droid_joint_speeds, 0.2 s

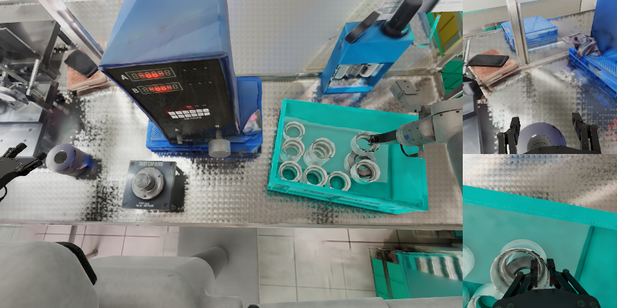R joints -28 107 3 -76 88 54 24, 399 -581 85, 24 1 -97, 2 -100 -1, 13. L joints 29 29 -58 -117 -28 36 -61, 359 438 186, 88 -36 -30, -38 -93 -1, 72. Camera 140 -199 735, 33 8 -94, 1 -100 -9

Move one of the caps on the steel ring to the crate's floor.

[0.00, 0.00, 0.01, -0.01, 0.01, 0.01, -0.02, 1.00, 0.00, 0.00, 0.00, 0.00, 0.00, 0.00, 0.00, 0.00]
